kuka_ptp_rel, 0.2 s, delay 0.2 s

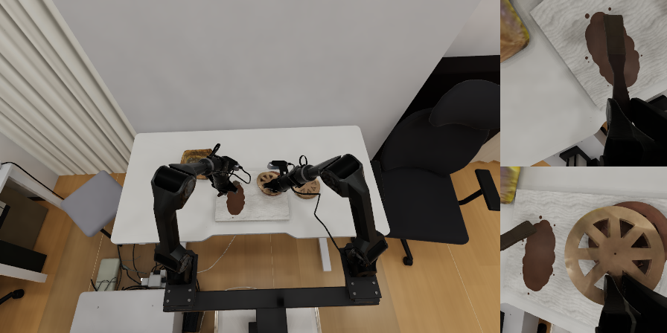R joints 34 124 -58 75 8 -47, 326 -45 97, 23 35 -91, 17 -93 -32, 14. L joints -26 111 -60 3 40 6, 300 168 148, -1 0 -100, -56 -83 0, 20. Camera -189 45 1166, 51 1 -86, -3 -100 -3

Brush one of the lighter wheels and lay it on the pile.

R: PTP_REL {A1 1.77, A2 2.18, A3 -0.76, A4 0.56, A5 -5.13, A6 -2.90}
R: GRIP(0.0)
L: PTP_REL {A1 0.29, A2 0.75, A3 -0.46, A4 0.04, A5 -0.16, A6 0.18}
L: GRIP(0.0)
